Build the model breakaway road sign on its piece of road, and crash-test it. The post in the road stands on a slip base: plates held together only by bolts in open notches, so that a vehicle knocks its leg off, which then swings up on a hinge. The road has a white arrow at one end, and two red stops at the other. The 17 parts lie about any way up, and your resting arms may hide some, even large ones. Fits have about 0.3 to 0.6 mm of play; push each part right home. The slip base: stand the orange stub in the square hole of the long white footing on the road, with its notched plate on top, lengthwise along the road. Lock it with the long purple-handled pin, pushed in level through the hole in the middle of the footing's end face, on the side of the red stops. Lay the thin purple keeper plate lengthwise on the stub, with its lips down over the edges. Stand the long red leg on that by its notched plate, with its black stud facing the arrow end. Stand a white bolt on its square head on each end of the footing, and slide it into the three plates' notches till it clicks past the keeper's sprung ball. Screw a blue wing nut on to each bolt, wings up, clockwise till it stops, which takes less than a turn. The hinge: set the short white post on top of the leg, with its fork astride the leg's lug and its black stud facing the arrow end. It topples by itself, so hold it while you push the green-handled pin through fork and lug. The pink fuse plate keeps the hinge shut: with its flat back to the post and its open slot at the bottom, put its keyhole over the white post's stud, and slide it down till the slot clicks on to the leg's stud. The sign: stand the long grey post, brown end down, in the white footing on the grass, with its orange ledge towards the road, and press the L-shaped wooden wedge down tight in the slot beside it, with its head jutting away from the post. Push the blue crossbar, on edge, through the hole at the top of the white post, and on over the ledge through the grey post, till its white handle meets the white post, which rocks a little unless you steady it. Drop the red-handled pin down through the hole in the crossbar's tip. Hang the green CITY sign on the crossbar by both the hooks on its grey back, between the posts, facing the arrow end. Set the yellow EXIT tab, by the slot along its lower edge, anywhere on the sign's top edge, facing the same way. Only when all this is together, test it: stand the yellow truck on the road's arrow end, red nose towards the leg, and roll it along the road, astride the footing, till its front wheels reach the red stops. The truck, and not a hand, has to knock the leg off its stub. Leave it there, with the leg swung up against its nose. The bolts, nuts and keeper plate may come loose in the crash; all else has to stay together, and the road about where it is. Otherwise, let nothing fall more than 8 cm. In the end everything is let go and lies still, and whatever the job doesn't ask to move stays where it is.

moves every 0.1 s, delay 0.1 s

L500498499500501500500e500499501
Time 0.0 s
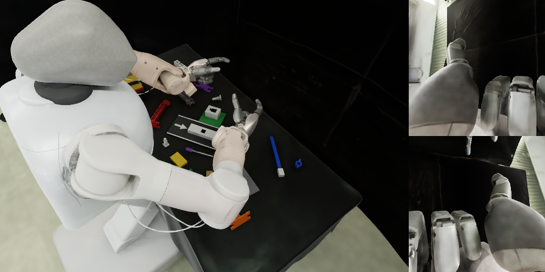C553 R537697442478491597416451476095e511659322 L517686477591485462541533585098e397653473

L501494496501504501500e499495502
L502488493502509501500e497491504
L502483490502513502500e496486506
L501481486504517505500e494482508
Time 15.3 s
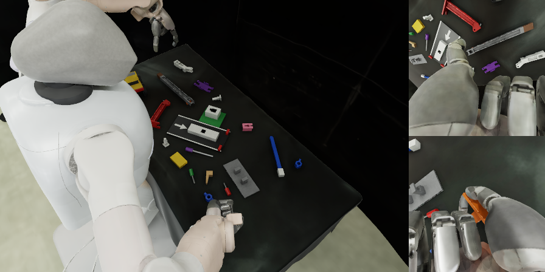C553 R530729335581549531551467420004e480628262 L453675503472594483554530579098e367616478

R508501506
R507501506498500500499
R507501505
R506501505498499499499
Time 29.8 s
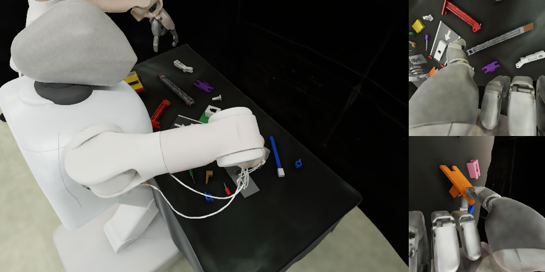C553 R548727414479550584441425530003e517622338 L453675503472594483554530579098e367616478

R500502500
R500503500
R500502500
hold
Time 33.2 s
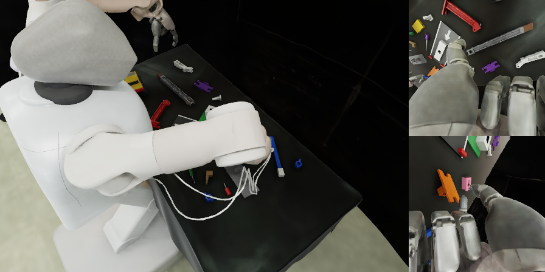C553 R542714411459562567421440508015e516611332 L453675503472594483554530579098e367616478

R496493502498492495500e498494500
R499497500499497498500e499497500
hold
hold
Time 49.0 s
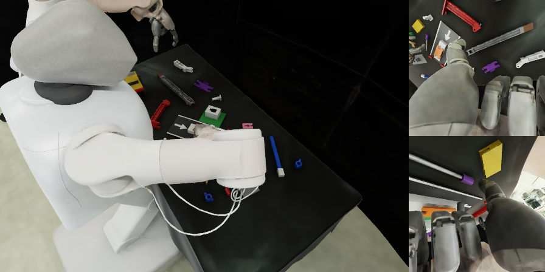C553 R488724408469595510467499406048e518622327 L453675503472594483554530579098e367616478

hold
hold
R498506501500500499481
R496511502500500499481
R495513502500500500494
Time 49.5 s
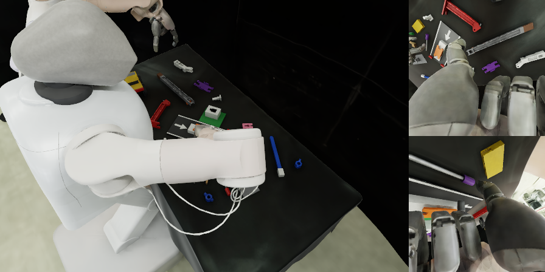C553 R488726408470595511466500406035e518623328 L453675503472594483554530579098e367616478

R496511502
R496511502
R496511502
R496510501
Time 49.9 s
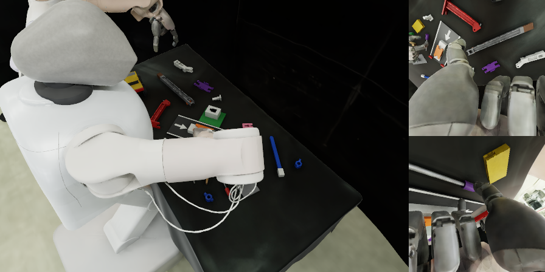C553 R486731409470595511466500406030e518627331 L453675503472594483554530579098e367616478

R497510501
R497509501
R497506501
R498505501
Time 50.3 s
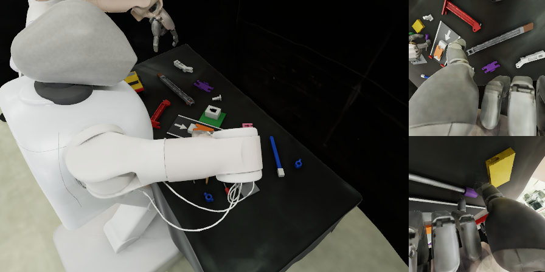C553 R485735409470595510466500406030e518630333 L453675503472594483554530579098e367616478

R498506501
R499505501500500500493
R500503501500500500493
R500502501500499500485
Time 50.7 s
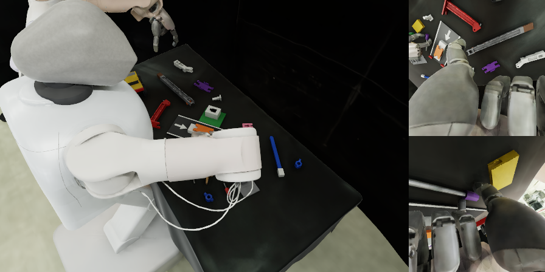C553 R484737410470595510466500406027e518631334 L453675503472594483554530579098e367616478

R499501500500499500488
R499500500500500500485
R499500500500500500489
R500498500500500500489
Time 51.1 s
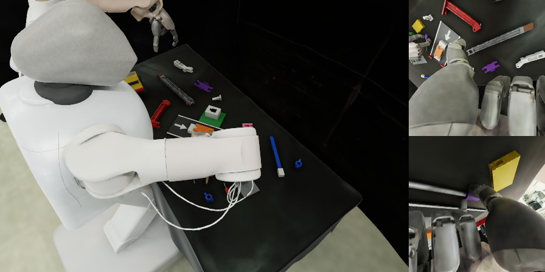C553 R484737410470595510467500406014e518631335 L453675503472594483554530579098e367616478

R500496500500500500489
R500492500
R500488500
R500486500
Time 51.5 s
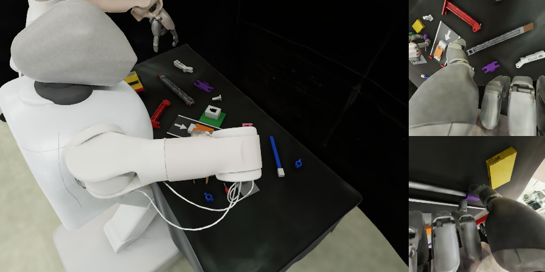C553 R484734410470595510467500406014e518630334 L453675503472594483554530579098e367616478

R500490500
R501496500
hold
hold
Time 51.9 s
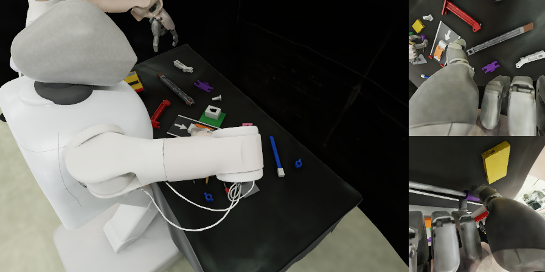C553 R484731410470595510467500406014e518627332 L453675503472594483554530579098e367616478

hold
R500500501e500501499
R501498505498501502490e500502499
R503495509496502505490e500503500
R502490514495503507490e500504499
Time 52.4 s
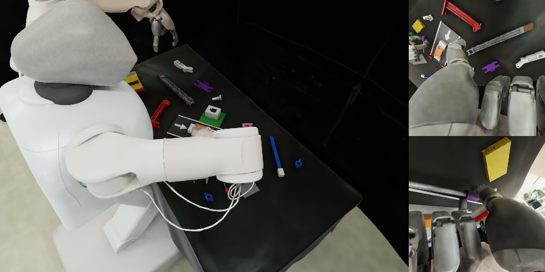C553 R485730411468594509466497406014e518628332 L453675503472594483554530579098e367616478

R501485519494504510490e500506499
R500478521494504514490e500507499
R498470522495503518490e500507498
R496460524496503522490e500508498
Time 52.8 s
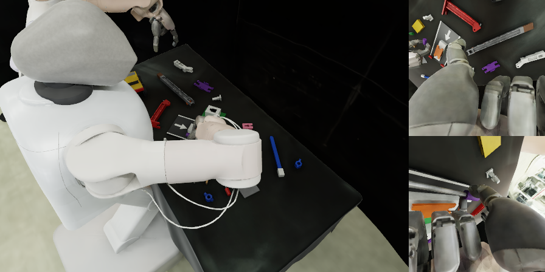C553 R485722420452587503463482409014e518630332 L453675503472594483554530579098e367616478

R494449524497502525490e500509498
R494439522499501528490e500508498
R496431519502500530490e500508497
R499425514505498530490e500508497
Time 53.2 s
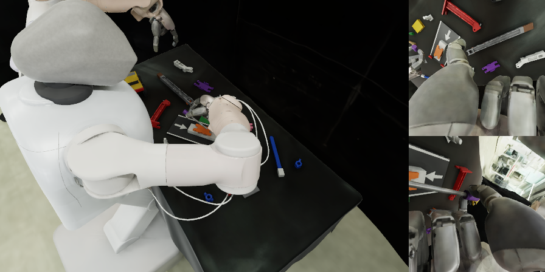C553 R482698430421562502471466411014e518633331 L453675503472594483554530579098e367616478

R504423509507497529490e500507497
R508425504508497527490e500506497
R511431499508496524490e500505497
R513442495508496520490e500504498
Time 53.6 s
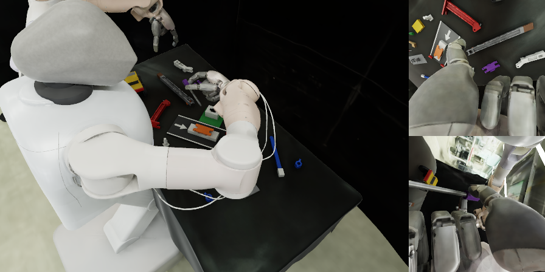C553 R485665433403523502490467406014e518636330 L453675503472594483554530579098e367616478

R511458494507497515490e500503498
R507476496504499508490e500502498
R503491498e500501499
hold
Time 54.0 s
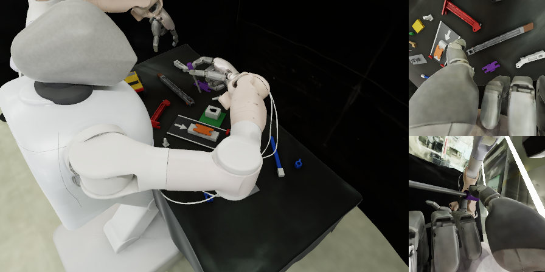C553 R489649431400505500499474403014e518637329 L453675503472594483554530579098e367616478

hold
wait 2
L505498496499501498500e500499500
L519492484498505492500e500498500
L535484469496510484500e500495499
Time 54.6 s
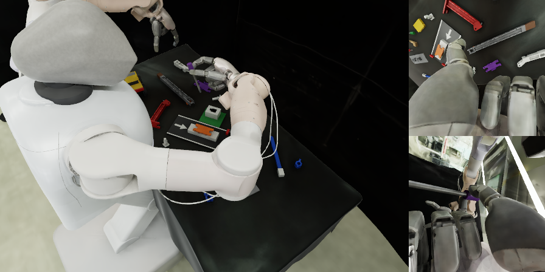C553 R489649431400504500499474403013e518637329 L455674501475595482556530577098e367616478

L546475455495515478500e500493499
L549466442495519474500e500492498
L547458431494523471500e499491498
L538454426494526471500e500490498
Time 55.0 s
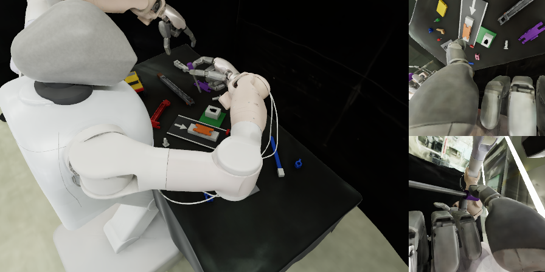C553 R489649431400504500499474403013e518637329 L475662479504597477581511558098e367613477

L527453423495527473500e500490498
L515456427496526476500e500491498
L504463437497523480500e499493498
L498472451498518485500e499495498
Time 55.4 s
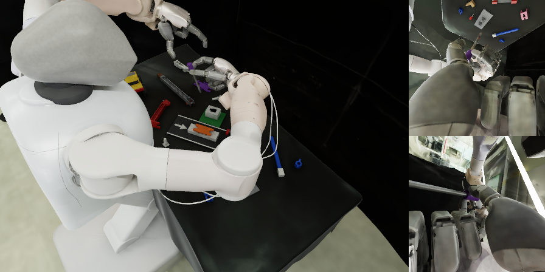C553 R489649431400504500499474403013e518637329 L485642447529588463595479523098e367609476

L498485472499510491500e499497499
L499495490499504497500e500498499
L500499498
hold
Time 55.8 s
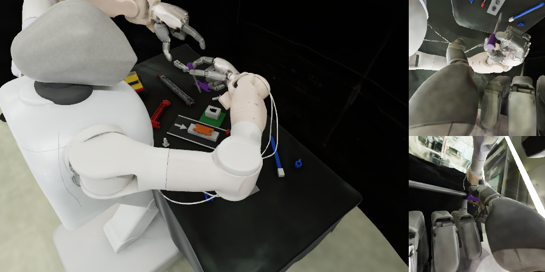C553 R489649431400504500499474403013e518637329 L484636437533584457594468511098e367608476

hold
hold
hold
L500500500500499500460
L500500500500500500460
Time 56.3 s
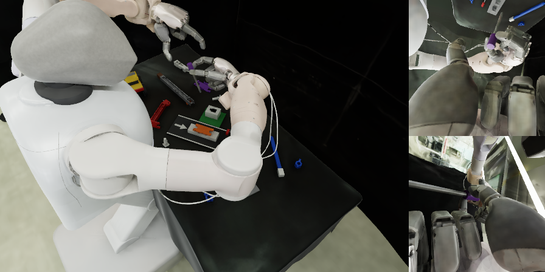C553 R489649431400504500499474403013e518637329 L484636436533584457594468511085e367607476

L500500500500500499460
L500500500500500500476
L500500501500500500490
L499500500
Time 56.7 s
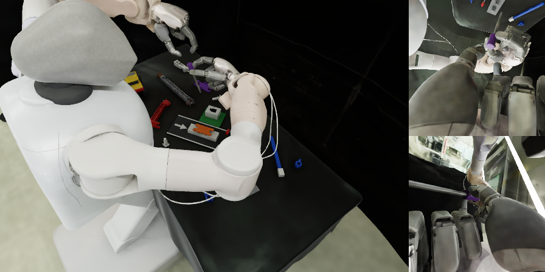C553 R489649431400504500499474403013e518637329 L484636437533584457594468511030e367608476

hold
hold
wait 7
L502504498501500501500
L504507496
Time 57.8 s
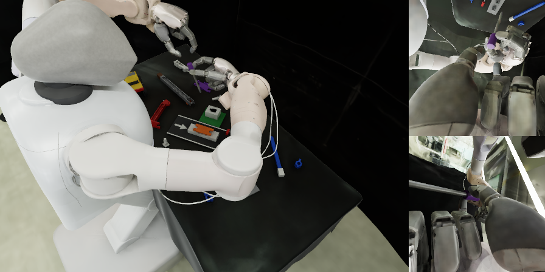C553 R489649431400504500499474403013e518637329 L484637436533584457594468511030e367608476

L504508495501501501500
L503507496
L503506497
L503506497501500501500
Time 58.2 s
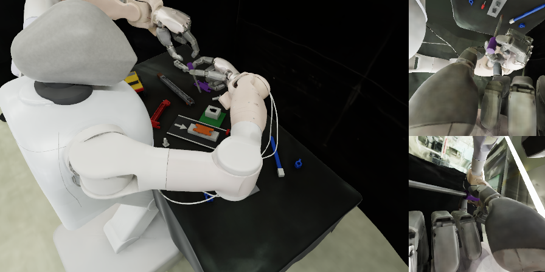C553 R489649431400504500499474403013e518637329 L485639435532585458595469510030e369607476

L503505497
L502504498
L502504498
L502504498
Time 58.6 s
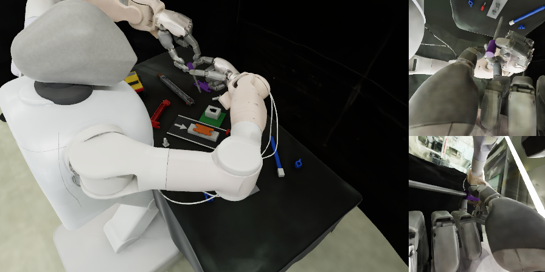C553 R489649431400504500499474403013e518637329 L486641434531585458595470509030e371607477

L501504499
L501503499
L501503498
L501503498
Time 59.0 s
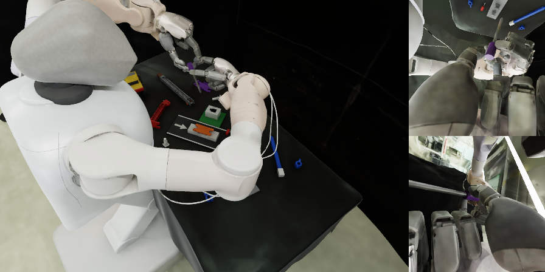C553 R489649431400504500499474403013e518637329 L487643433531585458595470509030e372607477

L502503499
L501502499
L501503499
L501503499
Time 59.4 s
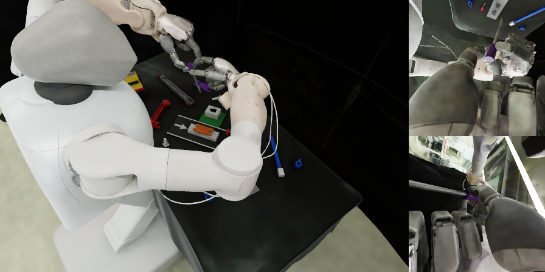C553 R489649431400504500499474403013e518637329 L487644432531585458595470509030e373607477

L501503499
L502503499
L502503498
L501503499
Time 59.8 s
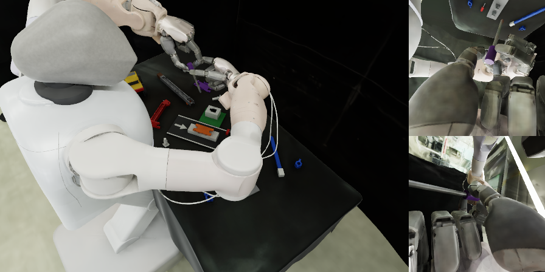C553 R489649431400504500499474403013e518637329 L488645432531585458595470509030e373607477

hold
hold
L500500500501500500484
L500500500501500500484
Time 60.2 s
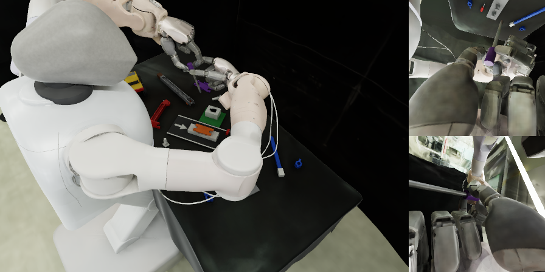C553 R489649431400504500499474403013e518637329 L488646432531585458595470509025e374607477

hold
hold
hold
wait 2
L500499500500500500486
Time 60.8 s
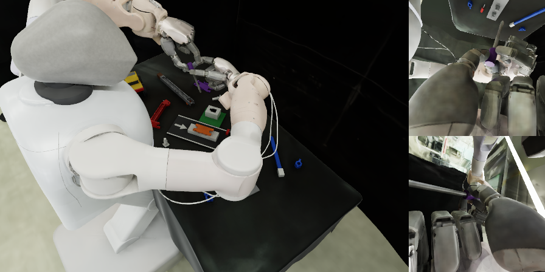C553 R489649431400504500499474403013e518637329 L488646431531586459595470509014e374607477

L500499500500500500486
L500500500500500500489
L500500500500500500489
L500500500500500500489
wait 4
R500500500500500500518
R500500500500500500518
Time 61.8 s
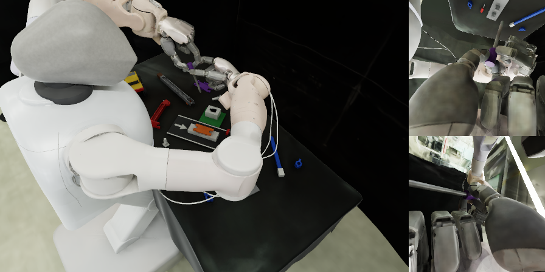C553 R489649431400504500499474403014e518637329 L488646431531586459595470509014e374607477

R500500500500500500513
hold
hold
hold
